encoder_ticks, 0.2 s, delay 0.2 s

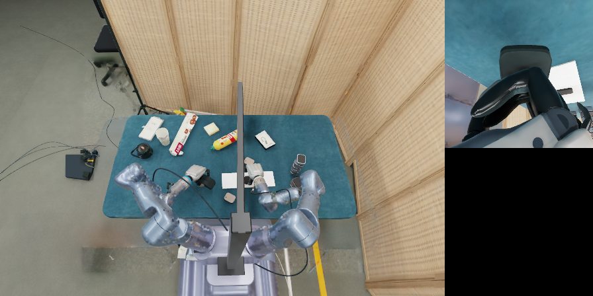R joints 50 -99 13 -101 -22 75 -50, 379 -98 59, -10 47 -88, 98 21 0, 69, tips -26 88 120, -39 145 132, -35 80 77, -48 80 63, -63 77 56. L joints -53 -82 10 -101 53 61 14, 339 141 80, -26 -53 -81, 90 -43 0, 46, tips 13 97 109, 33 139 133, 34 76 83, 44 79 65, 61 78 58. Camera -173 17 1266, 52 3 -85, 4 -100 -1
2614,923,2192,893,1796,2902,1475,69,-26,88,120,-39,145,132,-35,80,77,-48,80,63,-63,77,56,1447,1111,2161,896,2653,2747,2208,46,13,97,109,33,139,133,34,76,83,44,79,65,61,78,58

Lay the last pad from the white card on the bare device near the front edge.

2584,874,2224,939,1805,2931,1520,67,-26,88,120,-39,145,132,-35,80,77,-48,80,63,-63,77,56,1447,1111,2161,896,2653,2747,2208,29,13,96,110,33,138,133,34,76,83,44,79,65,61,78,58
